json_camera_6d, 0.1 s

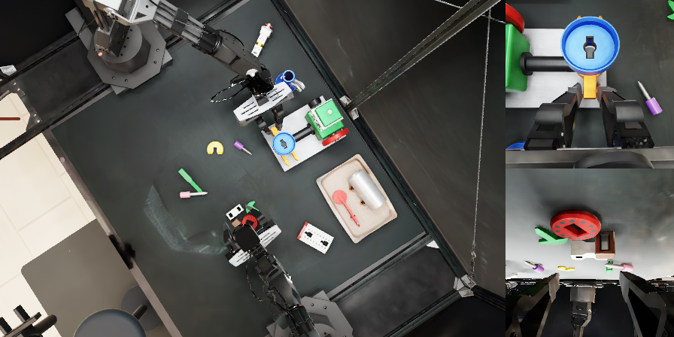R -42 129 1006, -49 -63 60, -79 61 -1, 67. L 57 -102 1000, 27 51 81, -86 50 -3, 16. Camera 1059, 0 -4 -100
{"right": {"position": [-0.042, 0.129, 1.006], "rotation": [0.357, 0.478, 0.803, -0.793, 0.609, -0.010], "gripper": 0.067}, "left": {"position": [0.057, -0.102, 1.000], "rotation": [0.425, 0.695, -0.580, -0.863, 0.504, -0.030], "gripper": 0.016}}

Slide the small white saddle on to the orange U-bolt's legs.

{"right": {"position": [-0.044, 0.127, 1.017], "rotation": [0.356, 0.475, 0.805, -0.793, 0.609, -0.009], "gripper": 0.067}, "left": {"position": [0.058, -0.099, 1.000], "rotation": [0.425, 0.692, -0.583, -0.862, 0.506, -0.027], "gripper": 0.000}}
